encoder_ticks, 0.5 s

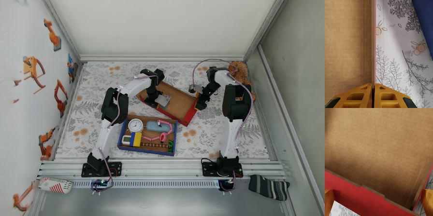R joints 5 126 96 -69 -29 -74, 380 -207 48, -16 47 -87, 94 -20 -28, 91. L joints -35 137 117 -74 15 89, 354 30 38, -18 -20 -96, -84 53 5, 2. Camera -179 -1 946, 50 0 -87, 0 -100 0
2102,3478,3144,1262,1722,1211,91,1651,3602,3374,1209,2215,3066,2

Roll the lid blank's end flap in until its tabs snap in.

2114,3442,3075,1331,1724,1240,92,1650,3596,3380,1282,2223,3030,0
